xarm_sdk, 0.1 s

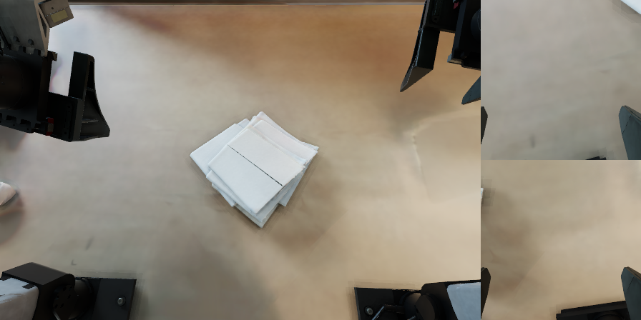R 314 -285 244, 32 -5 -95, -23 -97 -3, 87. L 247 246 243, 50 -18 -85, -27 -96 4, 87. Camera 47 -7 547, 42 4 -91, 3 -100 -3
right.set_servo_cartesian([313.9, -284.7, 244.0, -178.4, -18.7, -13.6])
right.set_gripper_position(850)
left.set_servo_cartesian([246.7, 245.8, 242.8, 177.3, -32.1, -14.4])
left.set_gripper_position(850)

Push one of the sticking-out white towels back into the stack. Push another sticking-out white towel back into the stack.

right.set_servo_cartesian([331.8, -260.5, 222.5, -178.3, -17.0, -21.1])
left.set_servo_cartesian([235.8, 213.6, 225.3, 177.5, -34.7, -18.0])
